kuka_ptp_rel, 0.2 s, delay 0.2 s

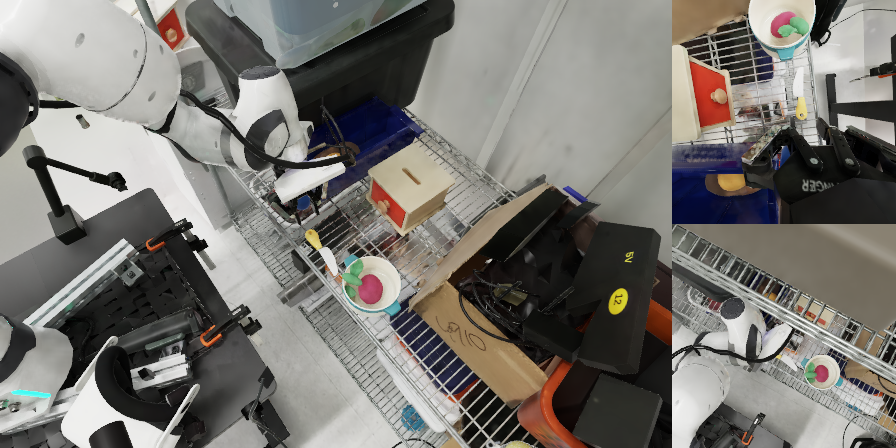R joints -6 34 8 -116 -36 145 -53, 591 -11 88, 2 -26 -96, -100 8 -5, 43. Camera 367 -444 855, 30 42 -86, 81 -58 0

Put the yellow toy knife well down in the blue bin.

PTP_REL {A1 -0.96, A2 2.37, A3 -0.31, A4 0.56, A5 -0.42, A6 2.35, A7 -0.34}
GRIP(43.3)
